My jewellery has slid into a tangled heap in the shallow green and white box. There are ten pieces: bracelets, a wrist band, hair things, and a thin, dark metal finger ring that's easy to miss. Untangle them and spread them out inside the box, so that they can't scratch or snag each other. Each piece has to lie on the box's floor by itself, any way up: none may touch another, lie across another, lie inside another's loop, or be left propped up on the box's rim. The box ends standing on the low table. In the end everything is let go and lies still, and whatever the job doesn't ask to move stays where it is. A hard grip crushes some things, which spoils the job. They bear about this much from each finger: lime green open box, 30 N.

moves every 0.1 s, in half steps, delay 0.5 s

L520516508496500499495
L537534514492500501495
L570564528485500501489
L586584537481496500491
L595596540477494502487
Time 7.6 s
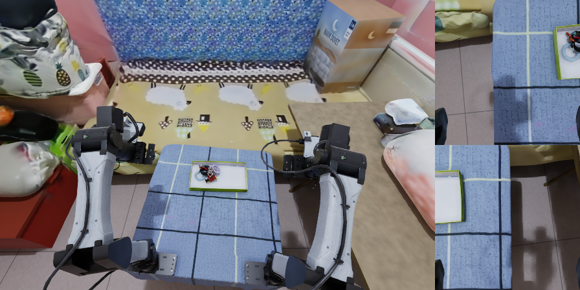C551 R575641336505588547599500489098 L434639351505587549599501488098

L595598540477490502491
L595596540478488504486
L597596539478488504490
L598598541478490504487
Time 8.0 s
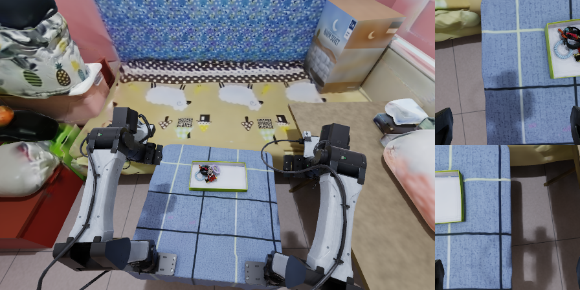C551 R575641336505588547599500489098 L443645354507589544599500484087

L600596542480490503491
L604586547484492502486
L609576554487492500490
L607570555489494498488
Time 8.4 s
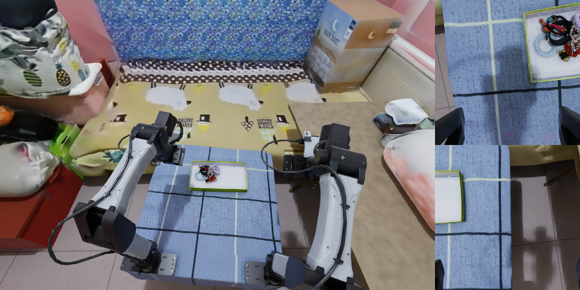C551 R575641336505588547599500489098 L461661361506595531598500482070

L604570552489494498492
L584552538490494497493
L565536527494496496500
L540510517498496494500
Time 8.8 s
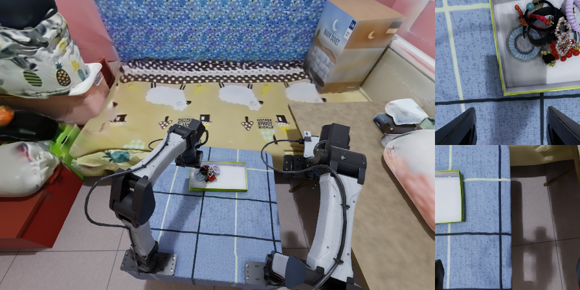C551 R575641336505588547599500489098 L478681366502599516599501483052

L526496512502498493500
L517490507
L515492505
L515492505
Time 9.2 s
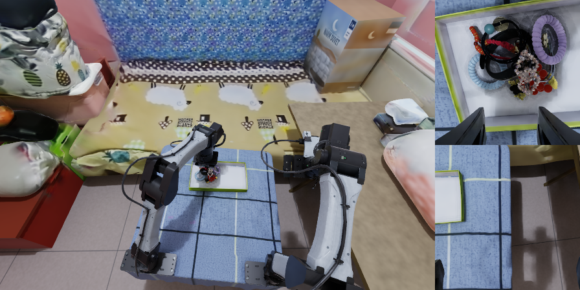C551 R575641336505588547599500489098 L492694374499600508599502485040

L512492504
L512494504
L509498501
L504500501
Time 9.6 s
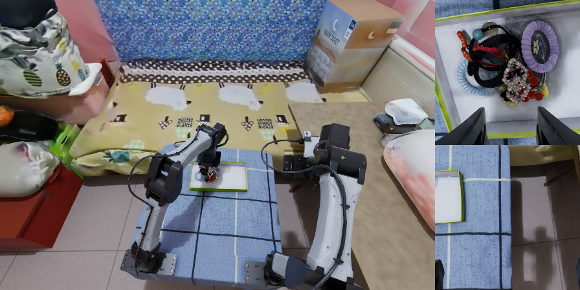C551 R575641336505588547599500489098 L494695375500600507599501486039

hold
hold
L497504499
hold
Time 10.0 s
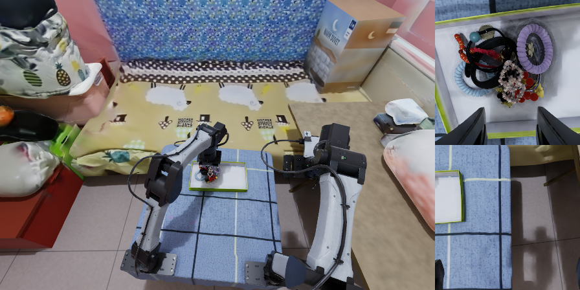C551 R575641336505588547599500489098 L495694375502600508599500486039

hold
hold
hold
L501528497494490525500
L503554497490480548500
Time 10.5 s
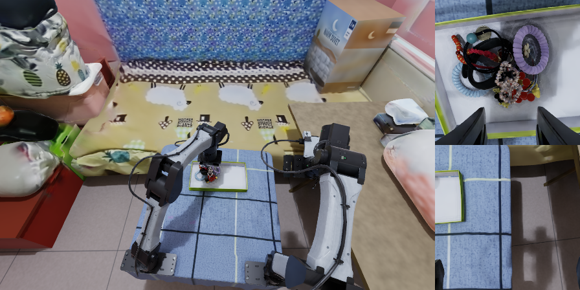C551 R575641336505588547599500489098 L496694375502600508599499486039

L504566505494480549500
L494562513503484537500
L480536520508488523500
L475518524509492512500
L480506520509494507500
L483504517506496506500
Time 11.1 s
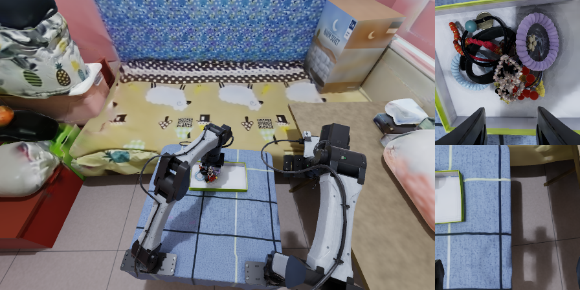C551 R575641336505588547599500489098 L497700373488599500599511489039

L481504513504496505500
L483504512504496505500
L483504512504496505500
L483504512504496505500
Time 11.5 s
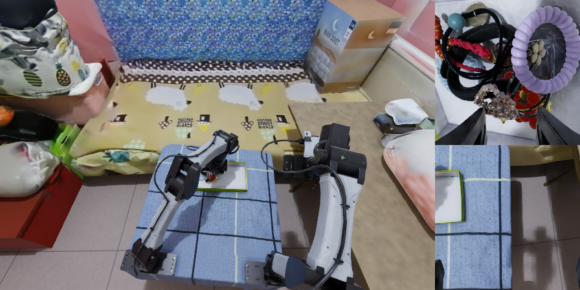C551 R575641336505588547599500489098 L497707372477597498597523492039

L484504510
L486504509
L486504507
L489502504
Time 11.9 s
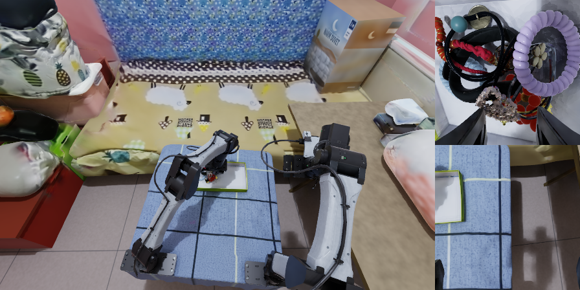C551 R575641336505588547599500489098 L497707373476597499597524493039

hold
L507502491
L510502492
L509500490
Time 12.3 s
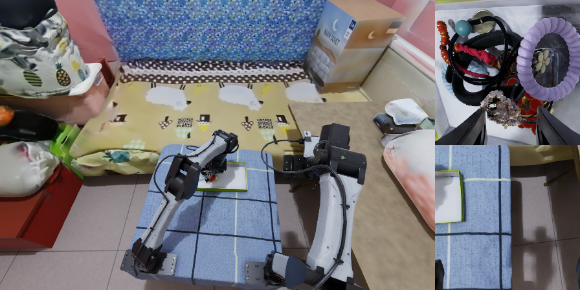C551 R575641336505588547599500489098 L496707374476597500597524494039

L508500493
L504502494
L505502496
L504500494
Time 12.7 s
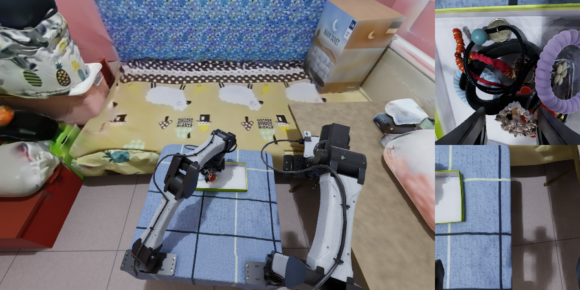C551 R575641336505588547599500489098 L494707375474596501596526496039

L505498496
L506498498
L504498499
hold
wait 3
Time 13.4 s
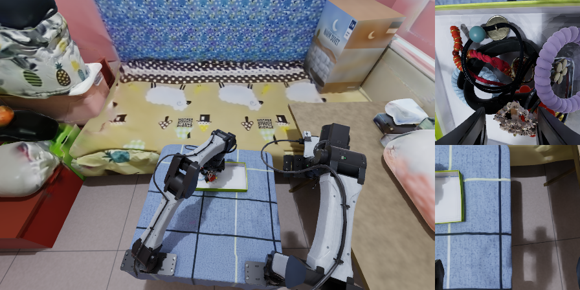C551 R575641336505588547599500489098 L494708375474597500596526496039

L501498502500502500495
L501498502500502500495
L501498502502502499491
L501498502502500499491
L500498500500500500491
L497498499500500500491
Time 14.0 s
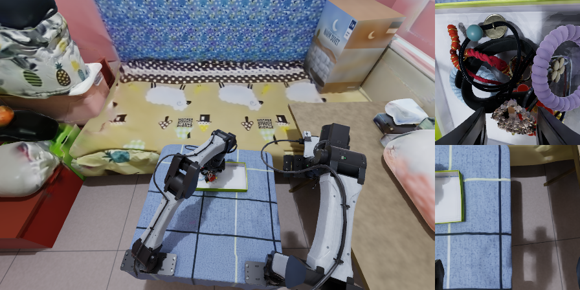C551 R575641336505588547599500489098 L494708375474597500597526495038

L499498503500500500491
L498498501500500500491
L499498503500500500495
L499498503500500500495
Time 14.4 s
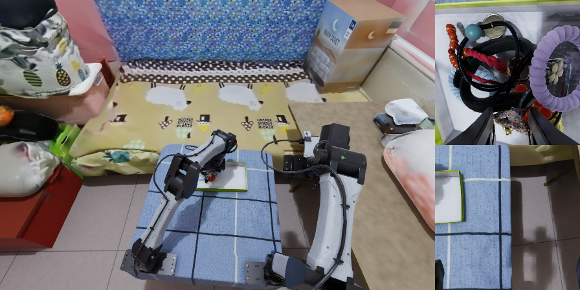C551 R575641336505588547599500489098 L494708375475597500597525495026

L501484502502500499495
L501470502502500499506
L504454501
L513444506507500495500
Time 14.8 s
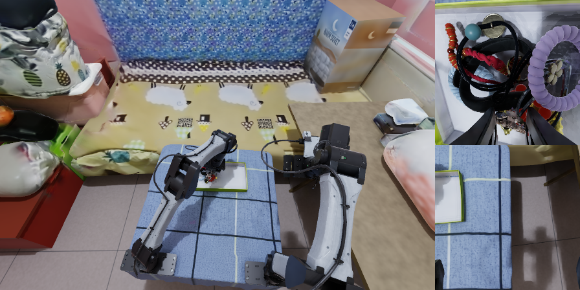C551 R575641336505588547599500489098 L495708375475597500597525495024

L516458509509500495500
L510474505507500495500
L508480504
L505482502
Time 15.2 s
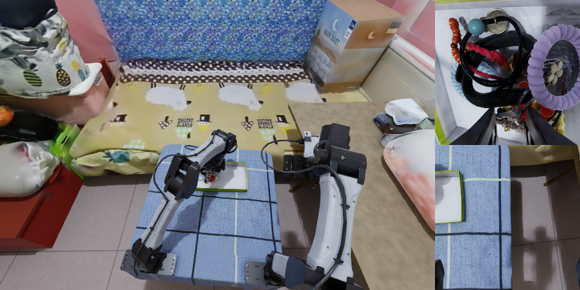C551 R575641336505588547599500489098 L494706374474596499596526495024

L505482502
L505482502
L505482502
L505482502
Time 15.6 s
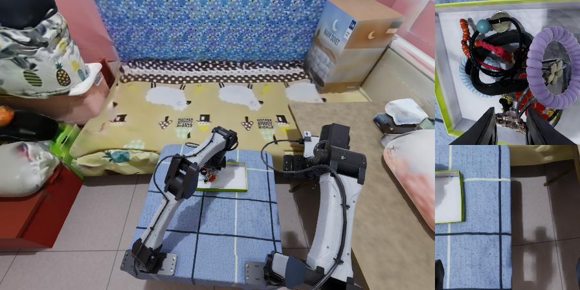C551 R575641336505588547599500489098 L495703374474597500597525495024

L505482502
L503482503
L503484503
L501488504
L501496504
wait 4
L517502500495500487500
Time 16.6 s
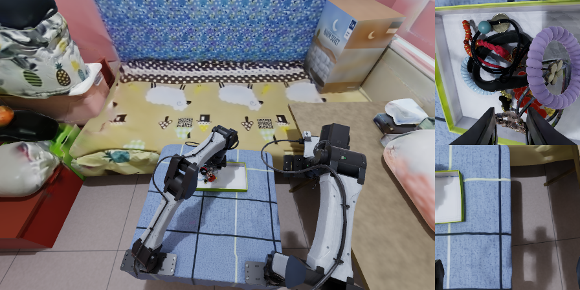C551 R575641336505588547599500489098 L496700375476597502597524495024

L536504500492500473500
L551508499488500462500
L556510497486500456500
L563522497482500451500
L564534496476500447500
L545550490476500458506
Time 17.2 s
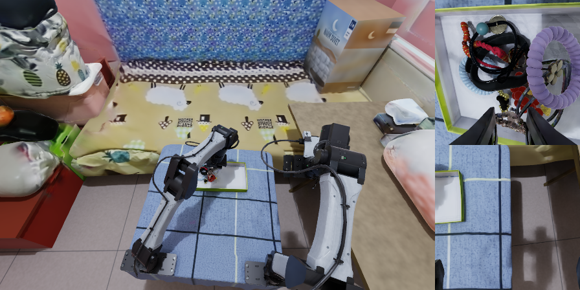C551 R575641336505588547599500489098 L497700375479598502598521496024

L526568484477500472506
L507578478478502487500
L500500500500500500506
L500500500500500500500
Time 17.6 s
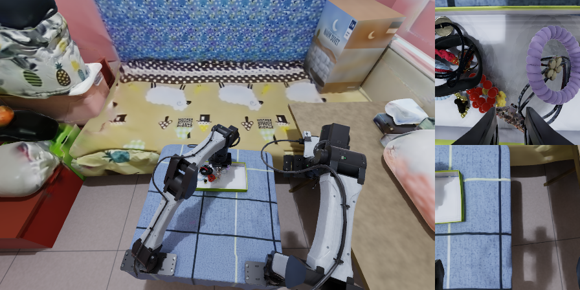C551 R575641336505588547599500489098 L507701375501600499600499496021

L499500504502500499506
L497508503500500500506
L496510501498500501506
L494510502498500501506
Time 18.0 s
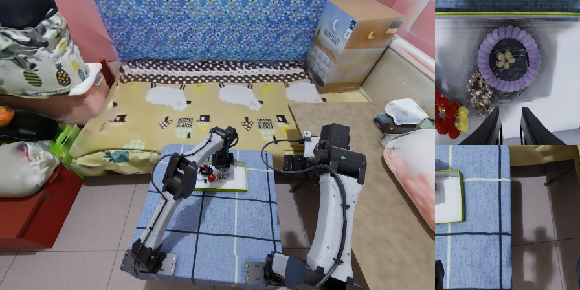C551 R575641336505588547599500489098 L514706376517598494599483497016

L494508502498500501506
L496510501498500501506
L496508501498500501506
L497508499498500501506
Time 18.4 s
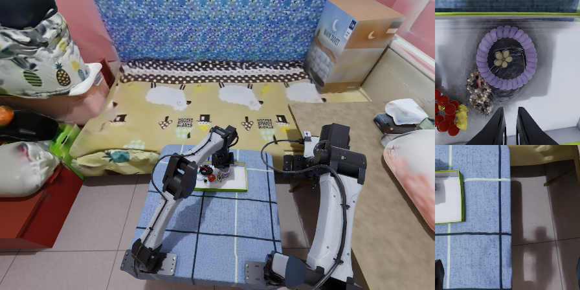C551 R575641336505588547599500489098 L514705376517598495598483497011

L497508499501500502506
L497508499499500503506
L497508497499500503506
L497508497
